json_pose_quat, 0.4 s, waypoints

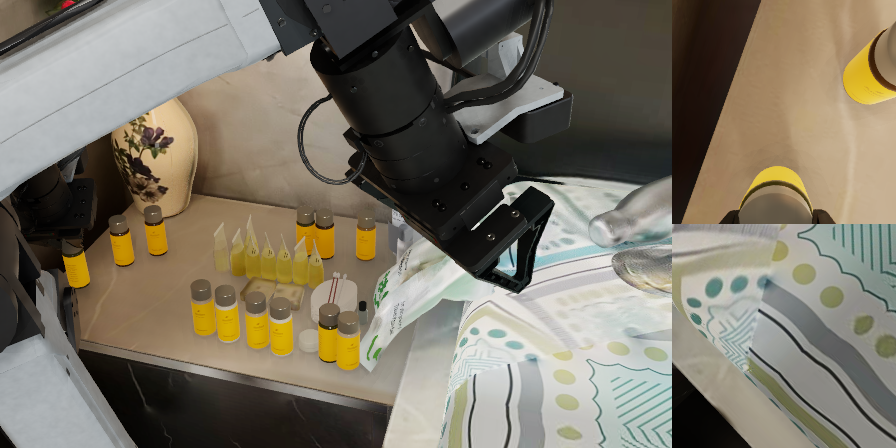R 276 -185 315, 51 2 -86, 3 -100 0, 98. L 76 338 83, 21 43 -88, 91 -42 1, 22. Camera -34 -539 615, 42 74 -53, 87 -49 0
{"right": {"position": [0.276, -0.185, 0.315], "rotation": [0.006, -0.964, -0.014, -0.267], "gripper": 0.098}, "left": {"position": [0.076, 0.338, 0.083], "rotation": [0.129, -0.817, -0.521, -0.212], "gripper": 0.022}}

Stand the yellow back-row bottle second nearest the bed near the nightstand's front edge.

{"right": {"rotation": [0.006, -0.963, -0.015, -0.267]}, "left": {"position": [0.073, 0.339, 0.075], "rotation": [0.134, -0.816, -0.520, -0.214], "gripper": 0.012}}
